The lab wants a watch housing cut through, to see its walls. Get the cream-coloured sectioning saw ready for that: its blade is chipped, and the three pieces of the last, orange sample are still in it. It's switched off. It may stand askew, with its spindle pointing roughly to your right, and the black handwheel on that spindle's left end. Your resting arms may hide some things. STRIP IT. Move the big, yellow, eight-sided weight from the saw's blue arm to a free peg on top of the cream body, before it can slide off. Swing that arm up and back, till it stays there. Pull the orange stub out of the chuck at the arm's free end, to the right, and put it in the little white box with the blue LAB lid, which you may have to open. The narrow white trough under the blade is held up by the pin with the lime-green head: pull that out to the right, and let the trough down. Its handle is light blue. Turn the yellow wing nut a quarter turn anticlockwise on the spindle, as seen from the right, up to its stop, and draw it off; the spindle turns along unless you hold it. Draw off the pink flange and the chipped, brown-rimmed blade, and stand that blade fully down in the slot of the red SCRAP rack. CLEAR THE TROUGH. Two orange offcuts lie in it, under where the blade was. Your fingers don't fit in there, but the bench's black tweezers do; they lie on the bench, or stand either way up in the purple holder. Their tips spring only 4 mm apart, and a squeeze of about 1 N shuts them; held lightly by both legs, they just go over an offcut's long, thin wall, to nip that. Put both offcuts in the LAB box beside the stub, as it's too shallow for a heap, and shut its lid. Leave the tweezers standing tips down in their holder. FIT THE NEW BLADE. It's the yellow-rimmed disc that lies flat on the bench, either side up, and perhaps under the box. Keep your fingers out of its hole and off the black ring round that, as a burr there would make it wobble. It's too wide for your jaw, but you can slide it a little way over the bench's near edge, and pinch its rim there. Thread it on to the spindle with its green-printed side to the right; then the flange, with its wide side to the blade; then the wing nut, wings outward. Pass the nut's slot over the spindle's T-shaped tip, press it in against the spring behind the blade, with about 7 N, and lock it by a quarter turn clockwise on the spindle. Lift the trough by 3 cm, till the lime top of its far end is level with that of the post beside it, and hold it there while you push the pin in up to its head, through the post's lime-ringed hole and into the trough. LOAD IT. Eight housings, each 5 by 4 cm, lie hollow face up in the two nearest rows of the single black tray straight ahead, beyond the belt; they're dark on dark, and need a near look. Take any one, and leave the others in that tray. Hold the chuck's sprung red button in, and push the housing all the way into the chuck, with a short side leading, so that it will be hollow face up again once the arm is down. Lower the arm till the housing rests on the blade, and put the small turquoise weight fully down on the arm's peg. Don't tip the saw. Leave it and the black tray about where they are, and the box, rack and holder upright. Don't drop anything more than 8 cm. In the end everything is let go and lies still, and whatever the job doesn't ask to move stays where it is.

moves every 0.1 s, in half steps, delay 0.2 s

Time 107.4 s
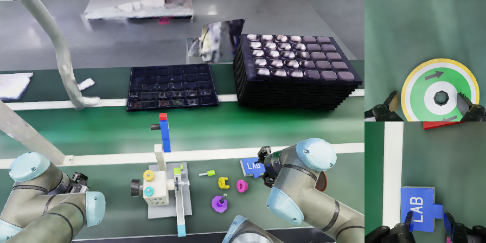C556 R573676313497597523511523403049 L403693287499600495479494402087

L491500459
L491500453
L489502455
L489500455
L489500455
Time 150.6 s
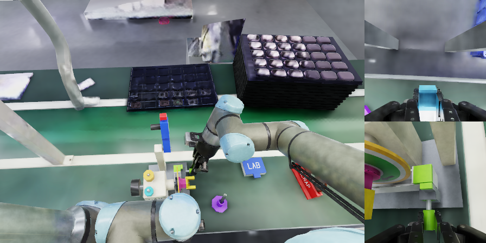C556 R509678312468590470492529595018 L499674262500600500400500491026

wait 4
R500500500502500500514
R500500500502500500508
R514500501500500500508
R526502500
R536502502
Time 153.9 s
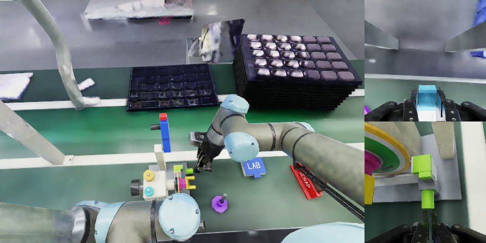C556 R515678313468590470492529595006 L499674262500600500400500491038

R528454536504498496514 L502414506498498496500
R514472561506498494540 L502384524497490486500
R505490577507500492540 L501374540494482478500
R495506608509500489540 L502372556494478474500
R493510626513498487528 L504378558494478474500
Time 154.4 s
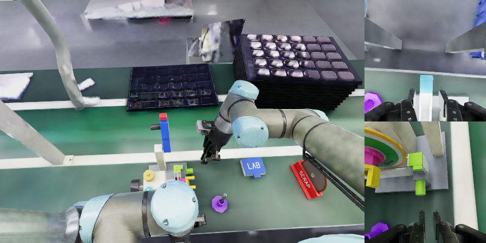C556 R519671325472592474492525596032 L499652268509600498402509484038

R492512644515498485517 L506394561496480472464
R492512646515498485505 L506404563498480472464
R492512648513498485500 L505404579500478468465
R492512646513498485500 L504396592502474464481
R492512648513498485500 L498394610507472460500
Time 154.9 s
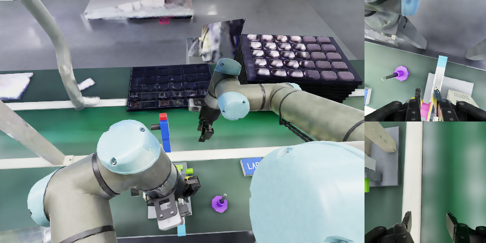C556 R517672354481597483493516598055 L500631280528596499409527469006

R492510648515498483500 L492398616511472461500
R492512646515498485500 L482406623515472461500
R492512644515498485500 L471412626519472461500
R494510622511498487500 L461428624525474464498
R495508600509498489500 L454440621526474466498
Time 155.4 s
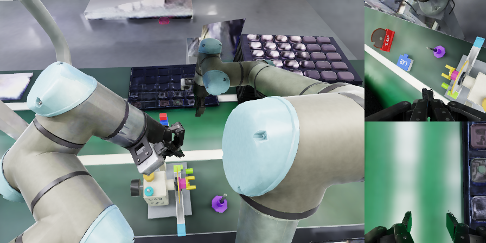C556 R515675387493600494493505600055 L497609306555582516430555455002

R497508570507500492500 L451472607528476472498
R498506558506500494500 L449498595528476474498
R500504530 L462514564521482483498
R501502514 L473512544515488487498
L491506519506496496498
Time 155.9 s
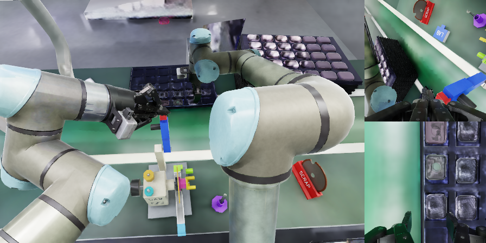C556 R514676405499600500492500600055 L486602330566562543453578458002

L495504508
hold
hold
hold
hold
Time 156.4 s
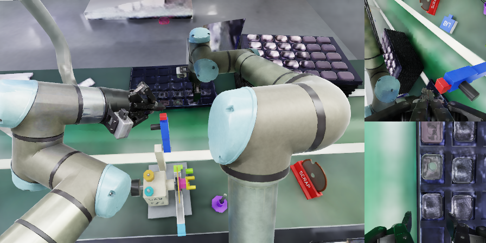C556 R514676405500600500492500600055 L485603332566560546455580460002

R500508502500500500493
R500516506500500500493
R499536514500500500494
R499548518
R501546512
R502534506
R502516500
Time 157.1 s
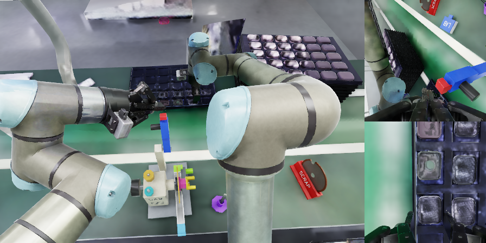C556 R514684407500600500492500600048 L485603332566560546455580460002

R500508500
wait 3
R500504500
R500508500
R500512500
R500514500
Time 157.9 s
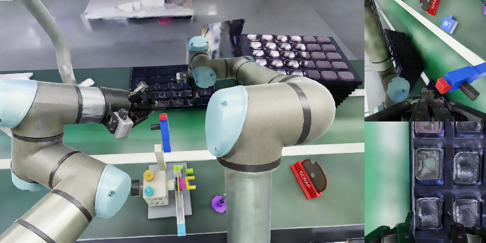C556 R514686407500600500492500600048 L485603332566560546455580460002

R500510500500500500460
R500506500500500500460
R500502500500500500460
R500502498500500500461
R500502498500500500461
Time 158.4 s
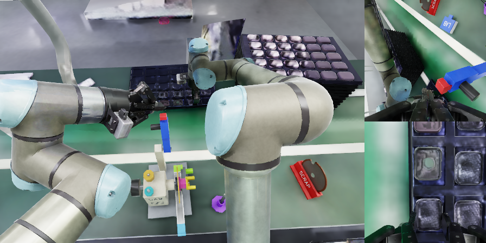C556 R514688407500600500492500600040 L485603332566560546455580460002

R500502498500500500461
hold
hold
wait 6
R500502498498500500514
R500502498498500500506
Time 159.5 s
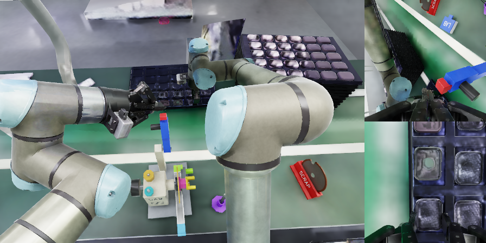C556 R514688407500600500492500600040 L485603332566560546455580460002

R500502498498500500506
hold
hold
hold
hold
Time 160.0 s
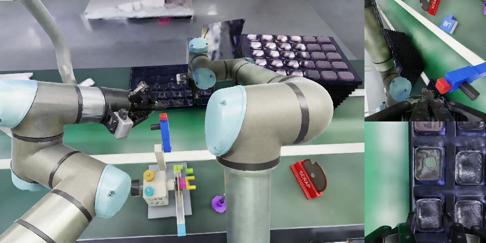C556 R514688407500600500492500600046 L485603332566560546455580460002

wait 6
R500504500
hold
hold
hold
hold
R500502500500500500460
R500502500500500500460
R500502498500500500460
R500502498500500500461
R500502498500500500461
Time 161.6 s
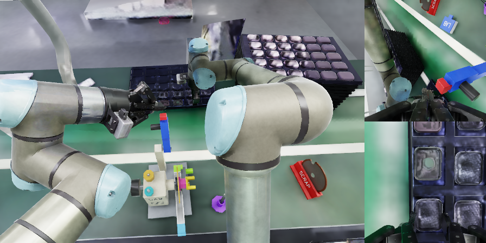C556 R514688407500600500492500600040 L485603332566560546455580460002

R500502498500500500461
hold
hold
hold
hold
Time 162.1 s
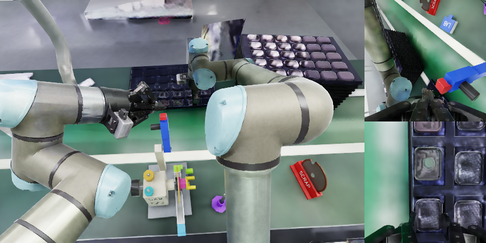C556 R514688407500600500492500600040 L485603332566560546455580460002

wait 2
R500490498
R500480498
R500470498
R500462504
R500472504
R500484502
R500492502
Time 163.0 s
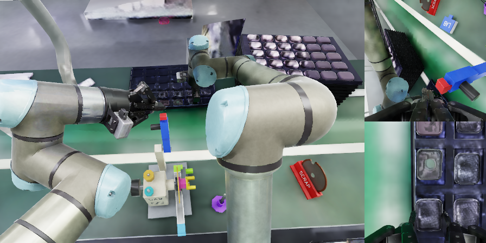C556 R514684407500600500492500600040 L485603332566560546455580460002

R500494502
R500494502
R500494502
R500494502
hold
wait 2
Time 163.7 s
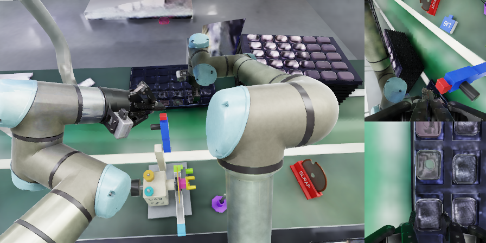C556 R514683407500600500492500600040 L485603332566560546455580460002

hold
R503494488
R504490476
R512482443
R516480419
R524486381
R527496366
R532502350
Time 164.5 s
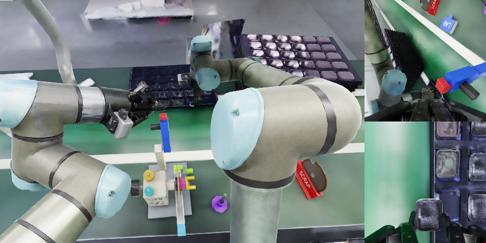C556 R517679394500600500492500600040 L485603332566560546455580460002

R534502350
R534502350
R534504350
R532504354
R532504356
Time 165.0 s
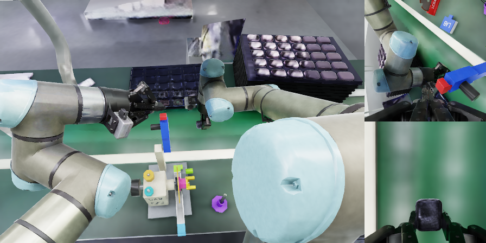C556 R524679360500600500492500600040 L485603332566560546455580460002

R526514380
R521528397
R513546429
R510554445
R506546474
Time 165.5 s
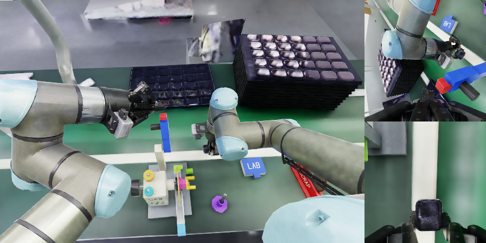C556 R530684333499600500492500600040 L485603332566560546455580460002

R503536486
R500518498
R500512496
R500504496
R500504496
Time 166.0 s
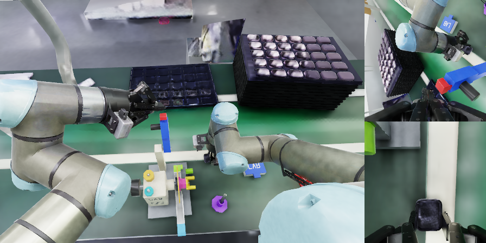C556 R530690331499600501492499600040 L485603332566560546455580460002

R500504496
R500504496
R500504496
R500504496
R500504496498500500514
R500504496498500500507
R500506496498500500507
R500508498
R500506500498500500460
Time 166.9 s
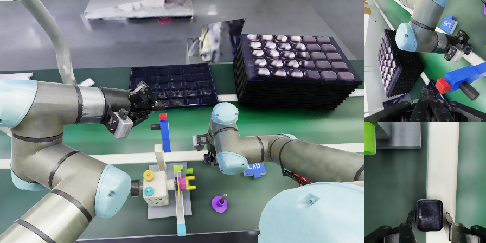C556 R530690330499600500492500600047 L485603332566560546455580460002

R500504500500500500460
R500500500500500500460
R500500500
hold
hold
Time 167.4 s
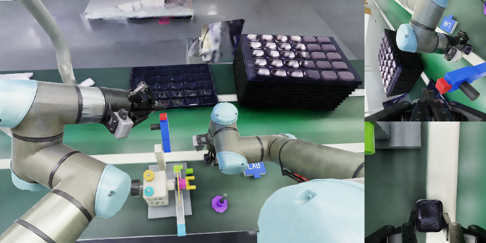C556 R530691330499600500492500600040 L485603332566560546455580460002

R500500500500500500514
R500486500500500500461
R500474500500500500461
R494444500488500499460
R486426497476500498461
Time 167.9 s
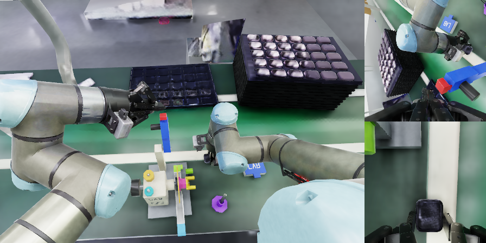C556 R530689330500600500492500600040 L485603332566560546455580460002

R470408496452500497461
R461410491438500494461
R455408491424500493490
R455408489422500493490
R453406489420500495490
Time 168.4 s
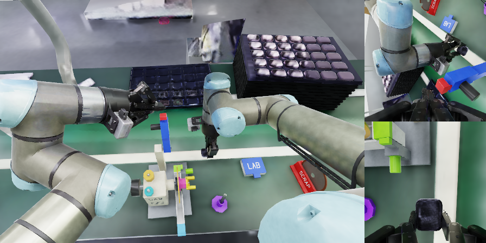C556 R524670329503593464493536593040 L485603332566560546455580460002

R451404491420500495490
R453404489420500493490
R453404491420498493490
R453404491420498493490
R452404493418500494490
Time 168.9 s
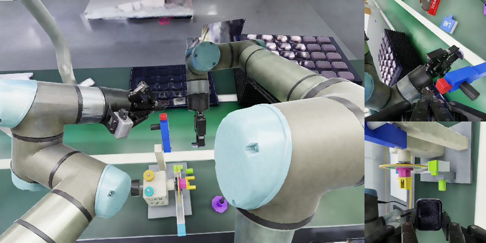C556 R514648327507554416496584554040 L485603332566560546455580460002

R452404493420500493490
R452406495422500495490
R460422497436498496490
R468436498446500496490
R476452498460500495490
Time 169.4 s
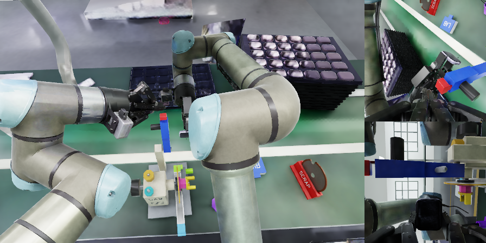C556 R503626325509492401500600492040 L485603332566560546455580460002

R478460498466500496490
R488478499482500499490
R494492500492500499490
hold
hold
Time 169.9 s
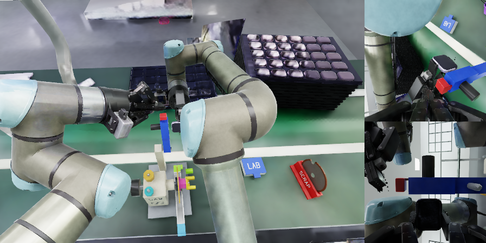C556 R499619325508474404502597474040 L485603332566560546455580460002

R498500500 L502510498
R496500502 L504518494500498498498
R492500503 L505526492
R490500503 L505526492
R490500501 L502522494
R492500501 L502522496
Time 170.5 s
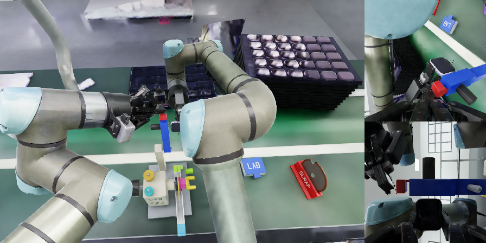C556 R498619325508474404502597474040 L486606331566559547457581460002

R496500502 L500516498
L500510498
L500504500
L500504500
L500504500
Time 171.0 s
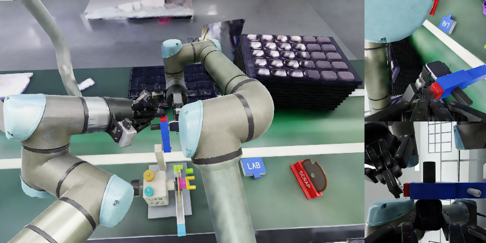C556 R497619326508474404502597474040 L486608330566559547457581460002

L500504500
L500504500
L500504500
L500506498
L500510498
L500510498
L500506500
L500504500
L500504500
L498504500
L500504500
L500504500
L500504500
L500504500
R496500500 L500504500
R494500500
R492500499 L500504500
R494500500
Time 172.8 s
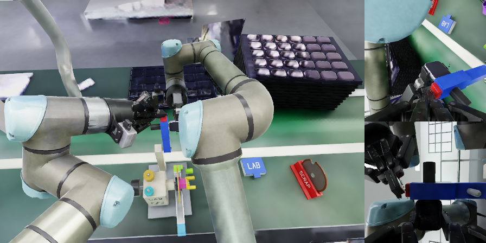C556 R497619326508474404502597474040 L486609330566559547457581460002

R496500500
L500504500
L500504500
L500504500
hold
L500504500
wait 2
R492500499
R486500499
R482500499
R482500499
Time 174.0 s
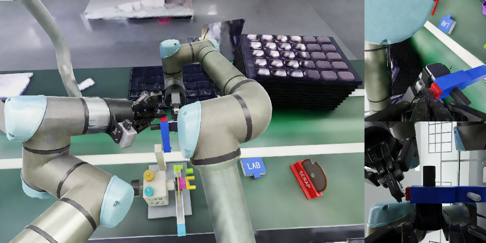C556 R495619326508474404502597474040 L486609330566559547457581460002

R486500499 L500504500
R490500499 L500504500
L500504500
L500504500
hold
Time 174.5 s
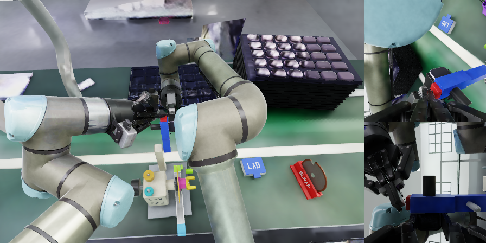C556 R493619325508474404502597474040 L486609330566559547457581460002

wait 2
L500504500
L500504500
L500504500
L498494502
L498482506
L494468504500504502498
L490460501504506506498
R498500498500500500515 L477464480509512517498
R498500498500500500515 L470470464512518527498
R498502498500500500515 L466490442514526535498
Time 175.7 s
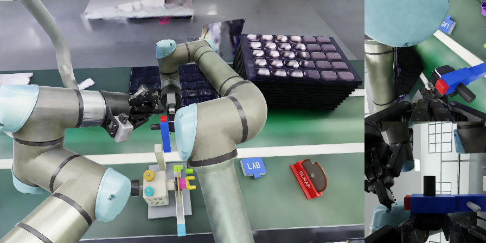C556 R493619325508474404502597474040 L484603330565561545452579462002

R500500500500500500509 L470506436515532537498
L475534428515538541498
L479550426513542545498
L486554435509538541535
L492548447508532533535
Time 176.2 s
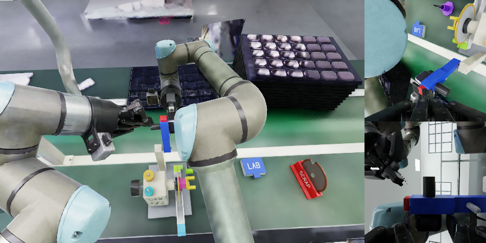C556 R492619325508474404502597474054 L478606316555574537424563487002

R501504512 L493556451508534533534
R504506522 L494566445508540537521
R510516527508506507500 L490582435507550545509
R517520521515512511500 L489590429507556547500
R527534516529524522500 L487598427507560549500
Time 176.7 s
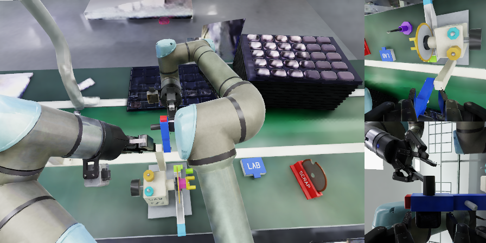C556 R493620328508475404502597475054 L476620303542587528409539515037

R533536510538530529500 L489598429507562549500
R541544509548538537500 L490586439505554542500
R541546509551542540500 L490574447504550536500
R536544508553544542500 L492550465502534522500
R528538506553544540500 L494534478501524514500
